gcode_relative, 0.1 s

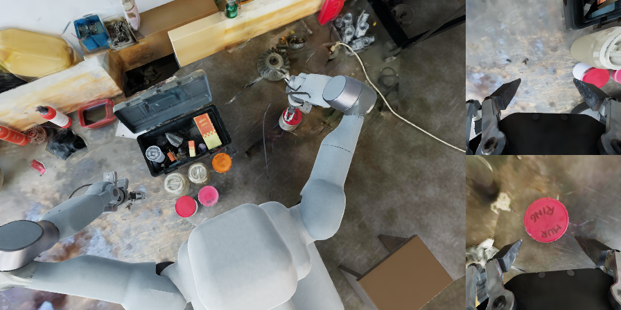R 436 -483 142, 0 0 -100, -70 71 0, 101. L 337 350 236, 0 0 -100, -26 -96 0, 100. Camera 101 -19 1476, 18 -9 -98, -42 -91 0

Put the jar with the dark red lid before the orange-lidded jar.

T1 G91 G1 X-0.8 Y-1.9 Z-6.7 A0.0 B0.0 C0.0 S101.4
T2 G91 G1 X0.0 Y0.0 Z0.0 A0.0 B0.0 C0.0 S101.3
